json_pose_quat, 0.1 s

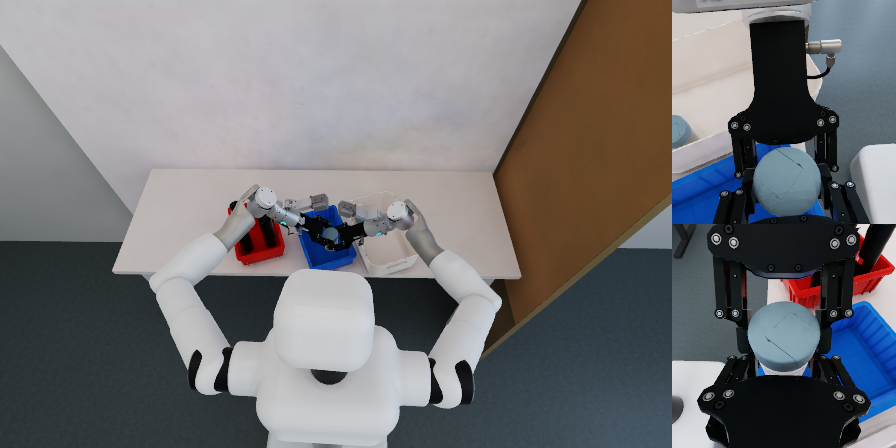R 485 24 173, -1 82 -57, 100 1 0, 45. L 485 27 205, 1 -76 -65, -100 -2 0, 48. Camera -167 -27 1236, 56 3 -83, 5 -100 0
{"right": {"position": [0.485, 0.024, 0.173], "rotation": [0.328, -0.623, -0.632, -0.324], "gripper": 0.045}, "left": {"position": [0.485, 0.027, 0.205], "rotation": [0.295, 0.647, -0.636, 0.300], "gripper": 0.048}}

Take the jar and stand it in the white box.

{"right": {"gripper": 0.032}, "left": {"position": [0.484, 0.027, 0.205], "gripper": 0.068}}
